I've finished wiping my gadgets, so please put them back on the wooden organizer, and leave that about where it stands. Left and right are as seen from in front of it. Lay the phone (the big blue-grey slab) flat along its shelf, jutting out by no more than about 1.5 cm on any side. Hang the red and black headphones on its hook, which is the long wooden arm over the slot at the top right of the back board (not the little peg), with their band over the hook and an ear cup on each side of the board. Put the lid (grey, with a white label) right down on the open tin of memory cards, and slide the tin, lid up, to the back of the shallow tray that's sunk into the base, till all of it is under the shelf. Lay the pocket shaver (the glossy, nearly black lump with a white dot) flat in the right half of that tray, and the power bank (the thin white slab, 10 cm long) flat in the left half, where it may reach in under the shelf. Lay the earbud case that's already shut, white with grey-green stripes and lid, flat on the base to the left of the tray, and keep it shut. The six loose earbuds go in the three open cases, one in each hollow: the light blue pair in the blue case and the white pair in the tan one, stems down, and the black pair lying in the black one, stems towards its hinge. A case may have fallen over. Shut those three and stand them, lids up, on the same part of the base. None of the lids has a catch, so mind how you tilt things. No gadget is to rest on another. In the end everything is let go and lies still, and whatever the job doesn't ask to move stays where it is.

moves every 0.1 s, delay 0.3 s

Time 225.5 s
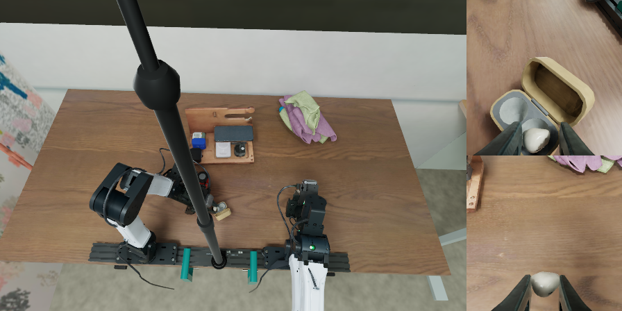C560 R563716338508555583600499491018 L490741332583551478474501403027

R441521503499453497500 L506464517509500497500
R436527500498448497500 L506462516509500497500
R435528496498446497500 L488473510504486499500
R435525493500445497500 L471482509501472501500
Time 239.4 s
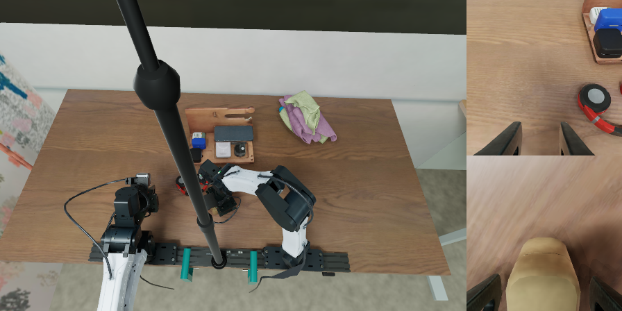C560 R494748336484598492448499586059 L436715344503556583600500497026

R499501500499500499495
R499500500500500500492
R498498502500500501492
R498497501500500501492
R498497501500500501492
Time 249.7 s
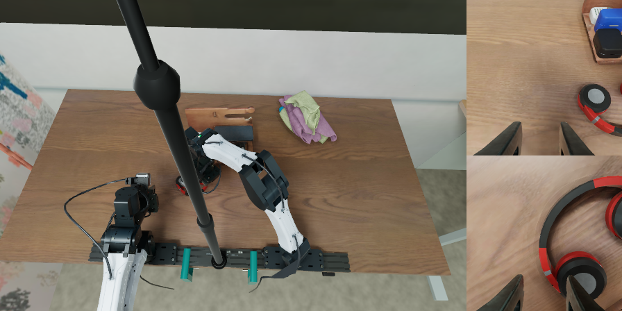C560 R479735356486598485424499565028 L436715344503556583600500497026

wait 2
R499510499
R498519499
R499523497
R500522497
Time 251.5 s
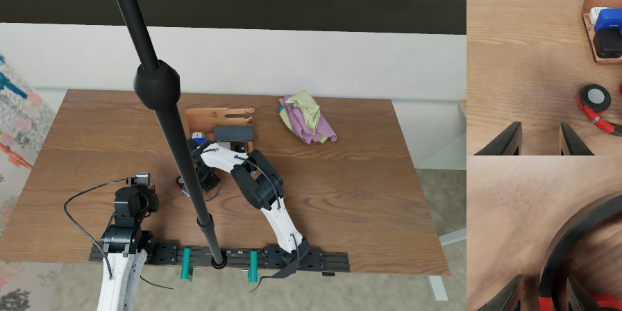C560 R479749354486598484423500564028 L436715344503556583600500497026

R499500500500501500472
R500501500500501500472
R500501500500500500492
R500501500500500500493
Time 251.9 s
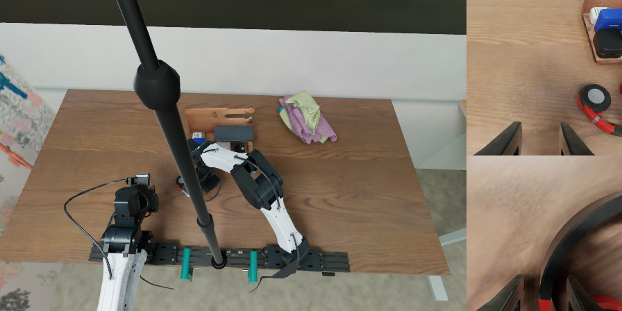C560 R478749354486598484423500564018 L436715344503556583600500497026

R500501501500500500493
R496481505502500502493
R491462509504500505493
R491455510505500506493
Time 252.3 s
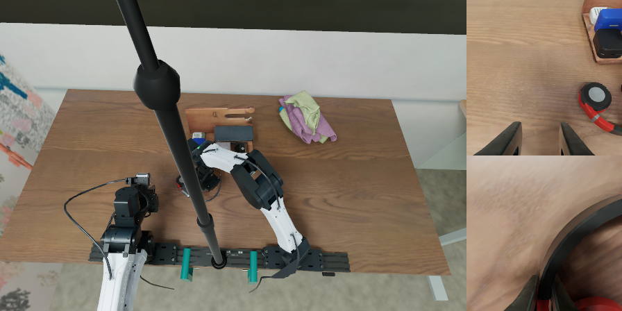C560 R478749354486598484424500565008 L436715344503556583600500497026

R488450512506500507493
R510434519503514511493
R530417527500528515493
R541403534498540521493
R545402535495546524493
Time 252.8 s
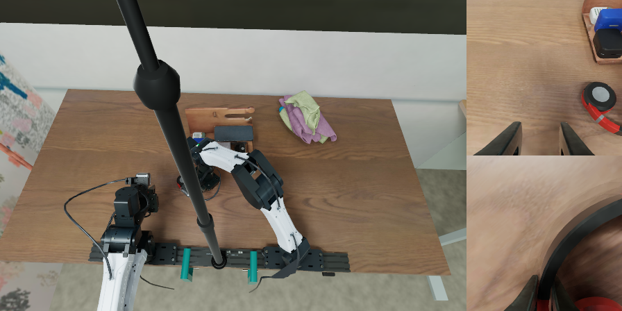C560 R479746353488598481424503565008 L436715344503556583600500497026

R539406532493545528493
R535409530491544530493
R535415530488543532493
R535417531487542533493
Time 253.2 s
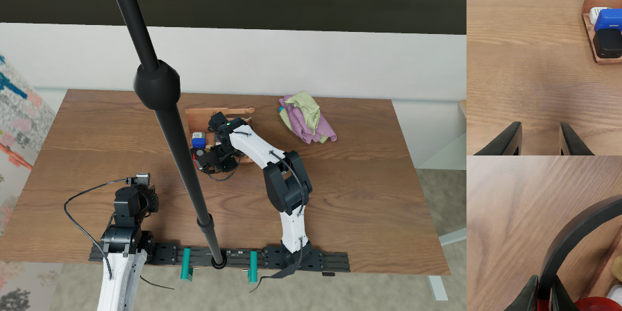C560 R496719365462592491463494593008 L436715344503556583600500497026

R535425538485540535493
R535431543484538536493
R536436545483535539493
R537442547481533541493
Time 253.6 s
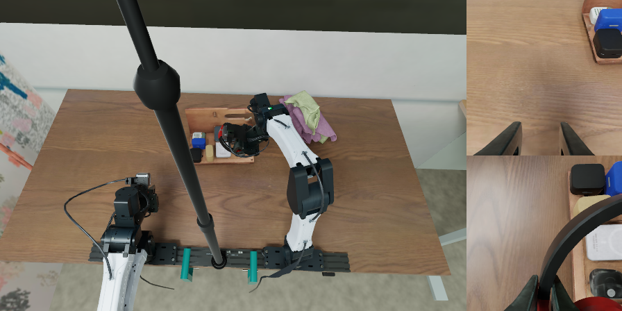C560 R510705374440580501506504600008 L436715344503556583600500497026

R539456552479529543493
R541464555477526545493
R539487555474520545493
R538505551470515545493
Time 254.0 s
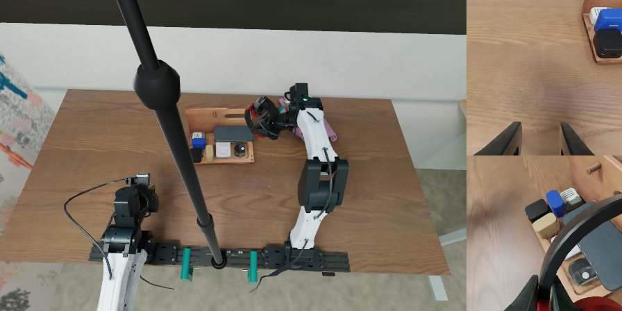C560 R527692392418552522544533584008 L436715344503556583600500497026

R516520540471507539493
R496529526469500533493
R479517506470496524493
R470505493473495516493
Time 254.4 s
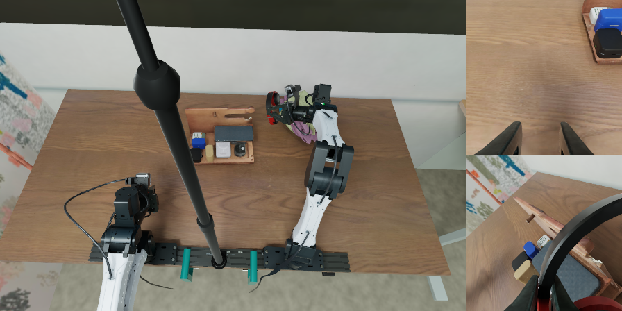C560 R540696413410524536543556570008 L436715344503556583600500497026

R477492490481496509493
R490486495489498505493
R499485498496499502493
R503484499
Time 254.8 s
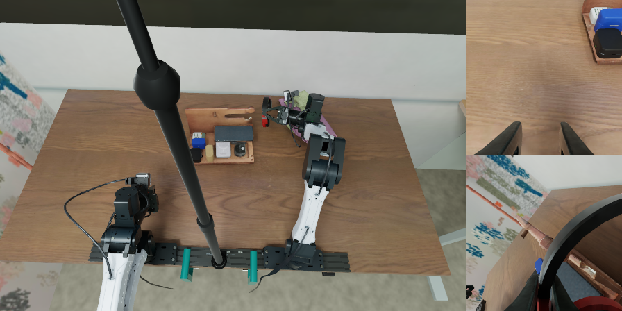C560 R533706417406509532526579555008 L436715344503556583600500497026

R503484500503500500493
R503482500505500500493
R503483500505500500493
R503484500505500500493
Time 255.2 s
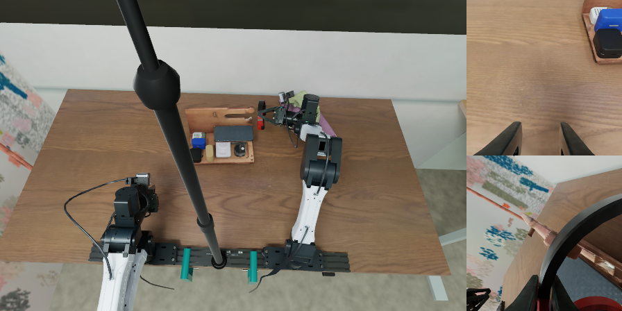C560 R532706416405509531524583549008 L436715344503556583600500497026

R503485500504500500493
R502486500504500500493
R501487500504500500493
R500491500
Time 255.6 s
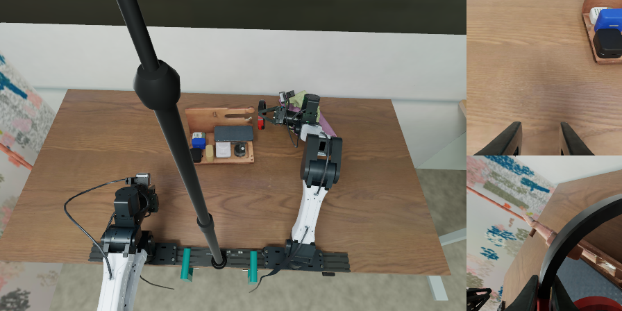C560 R532705416405509530524583550008 L436715344503556583600500497026

R500496500
hold
R500502501
R500502501
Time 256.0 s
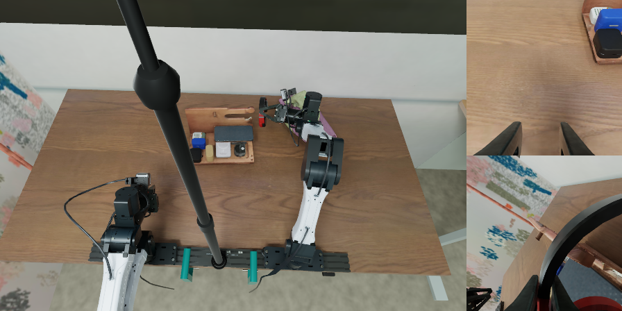C560 R532702416405508531524581553008 L436715344503556583600500497026

R500502501
R500502501
R500502501
R500503501
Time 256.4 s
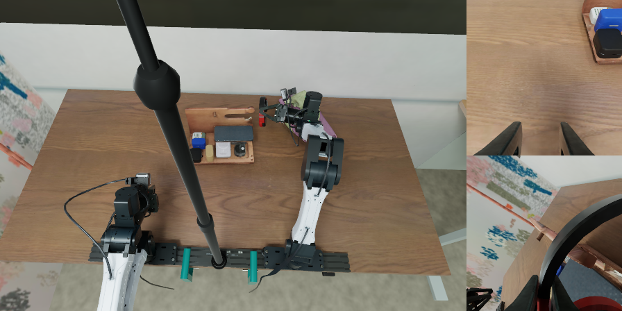C560 R532701416405507531524581553008 L436715344503556583600500497026

R500503501
R500502501
R500503501
R485503500499500498493
R470503498
R470503499500501497493
R464504496499500497493
R467504496498502497493
R471502497499503497493
R477499498499503498493
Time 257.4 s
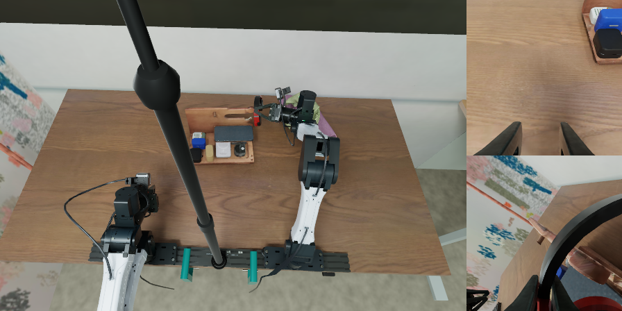C560 R526702417405509530524580555008 L436715344503556583600500497026

R482503498499502498493
R486507499498502498493
R488509499498502498493
R489511498498502499493
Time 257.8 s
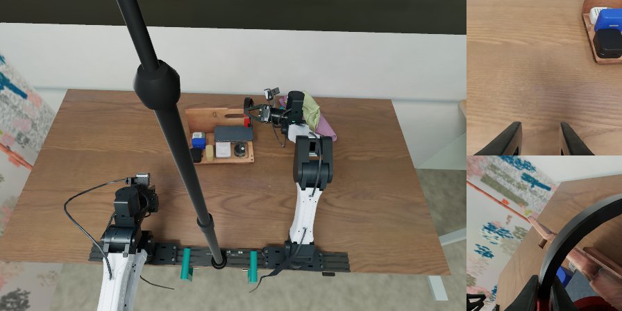C560 R517703416405510529526580555008 L436715344503556583600500497026

R490512498497502499493
R490515498496502499493
R490517498496502499493
R490517498496501499493
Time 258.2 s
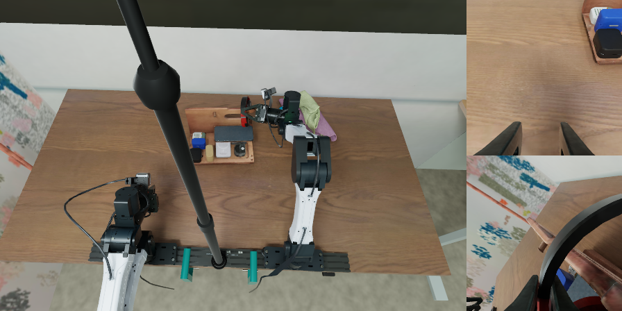C560 R515703417405511530527579556008 L436715344503556583600500497026

R492517498496501499493
R494517498497501499493
R496517498497502499493
R496518498496502499493
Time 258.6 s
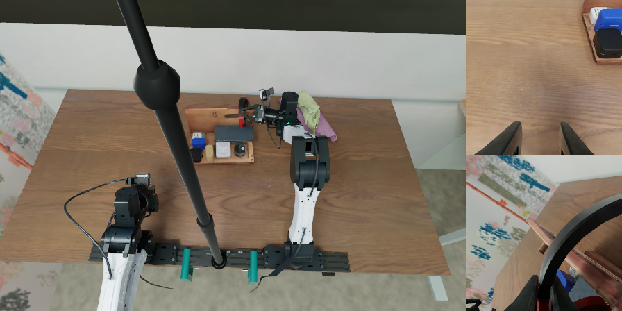C560 R513703416405511530527579556008 L436715344503556583600500497026

R496518498496501499493
R496516499496501499493
R496514499497501499493
R498513500497501499493
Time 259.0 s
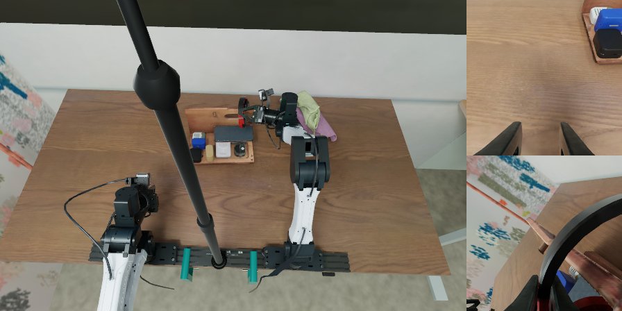C560 R512704416405511531527578556008 L436715344503556583600500497026

R499510500
R500508501
R500506500
R500504500
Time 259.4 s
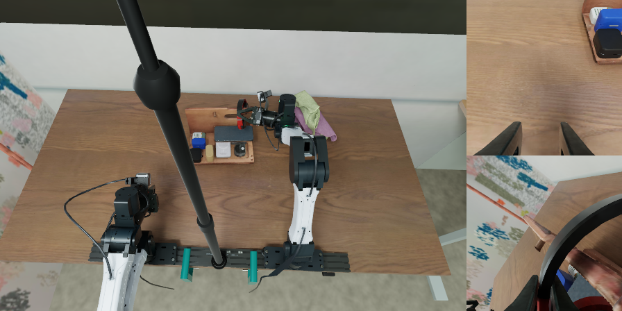C560 R511706416406512531528579554008 L436715344503556583600500497026

hold
hold
hold
hold
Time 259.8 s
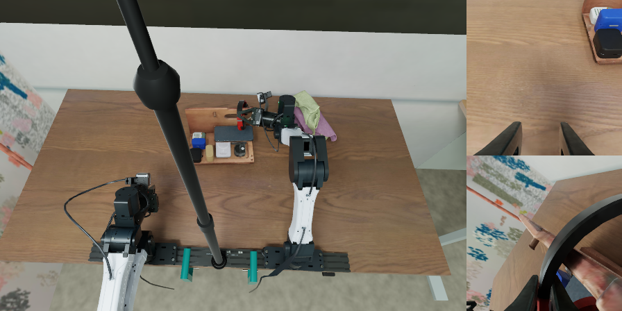C560 R511707416406512531528580553008 L436715344503556583600500497026

R500499499501499500526
R500499500501499500526
R500499500500500500518
hold
R501500502
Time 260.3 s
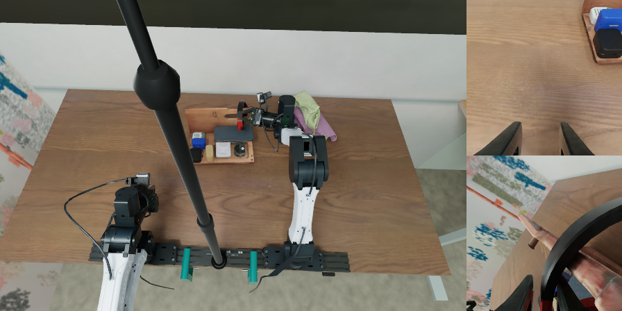C560 R511707416406512531528580554024 L436715344503556583600500497026

hold
R514490501501502500500
R528481500503503500500
R531479496505502500500
R533475493507501501500
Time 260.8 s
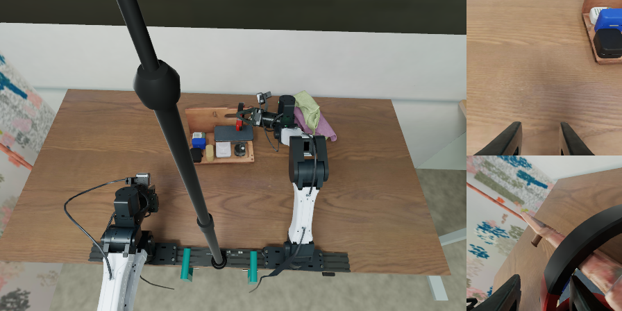C560 R511708416406513530528580553033 L436715344503556583600500497026

R529473486507498501500
R528474482506496501500
R533480463510507493500
R539484446514518485500
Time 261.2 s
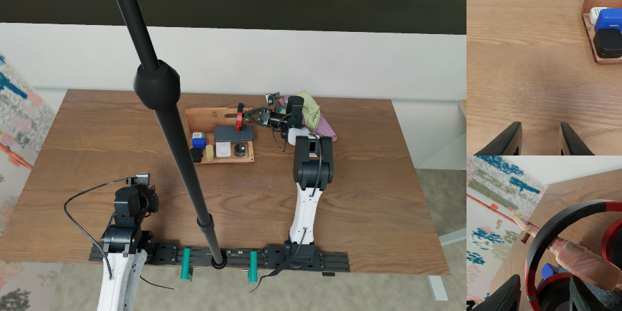C560 R521708416407514535531581550033 L436715344503556583600500497026

R540488434517527476500
R542493437519532470500
R544502438516534466500
R548509439512535464500
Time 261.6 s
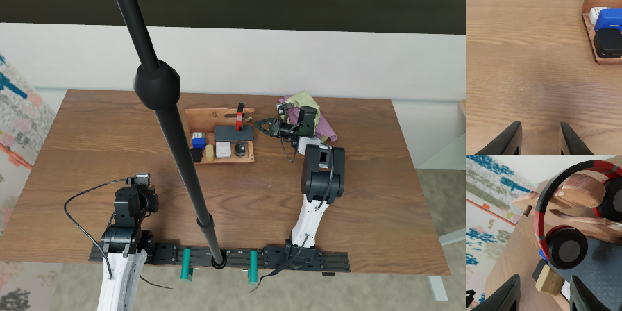C560 R531707399415523548546575546033 L436715344503556583600500497026

R546509439510532462500
R544506439510529461500
R546506439508527462500
R550506439506527463500
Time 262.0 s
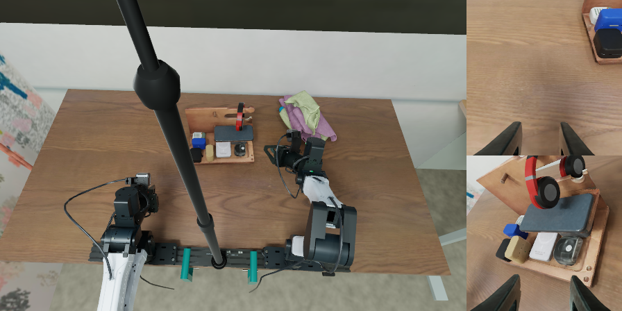C560 R541710373446543573581550531033 L436715344503556583600500497026

R551511440503525466500
R550515440501524469500
R536509464502517479500
R523502488504510487500
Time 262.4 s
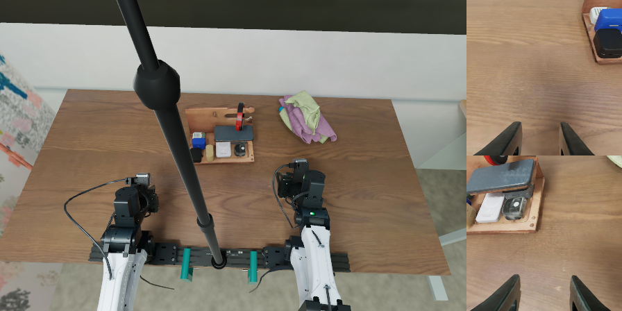C560 R551713351479555581597521512033 L436715344503556583600500497026

R513499500503506493500
R507501500501503497500
R504502500
R502502500
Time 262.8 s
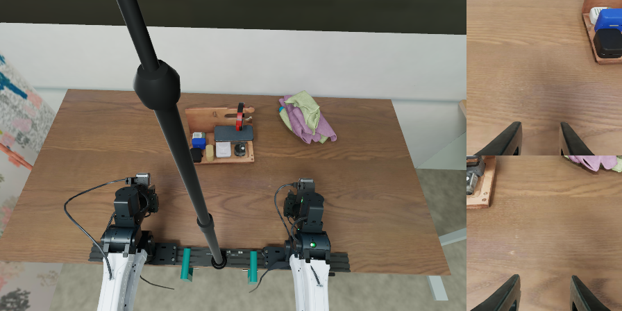C560 R560715339504556583600499496033 L436715344503556583600500497026

hold
hold
hold
hold
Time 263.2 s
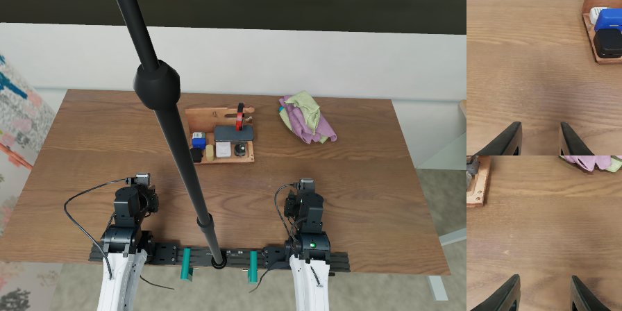C560 R561716339505556583600498495033 L436715344503556583600500497026

hold
hold
hold
hold
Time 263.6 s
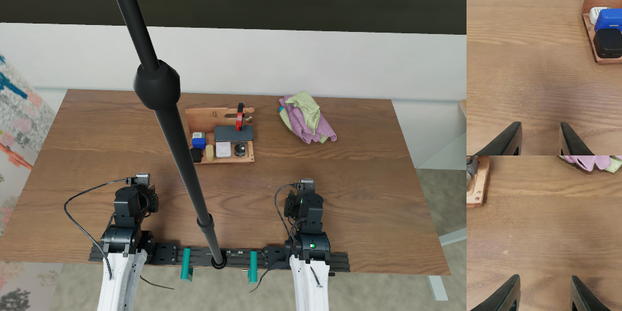C560 R561716339505556583600498495033 L436715344503556583600500497026

hold
hold
hold
hold
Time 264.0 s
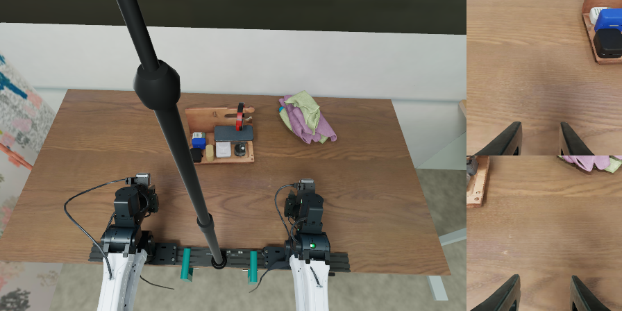C560 R561716339505556583600498495033 L436715344503556583600500497026

hold
hold
hold
hold
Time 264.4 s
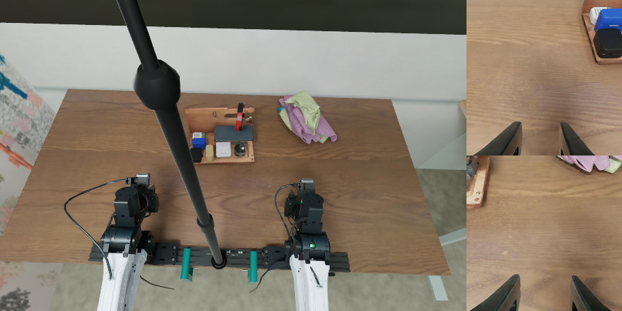C560 R561716339505556583600498495033 L436715344503556583600500497026

done
